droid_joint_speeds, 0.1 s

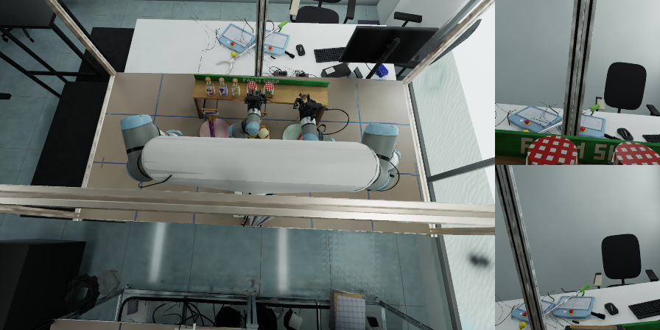R joints 21 -80 139 -74 30 66, 495 -256 477, 98 2 -20, -1 -99 -15, 43. L joints -24 -137 -91 -119 -36 -63, 607 6 345, 97 -7 -23, -4 -99 11, 43. Camera -233 23 1540, 29 2 -96, 4 -100 -1

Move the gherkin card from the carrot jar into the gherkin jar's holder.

[0.00, 0.00, 0.00, 0.00, 0.00, 0.00, 0.66, 0.13, -0.38, 0.34, 0.49, 0.30, -0.78, 0.66]
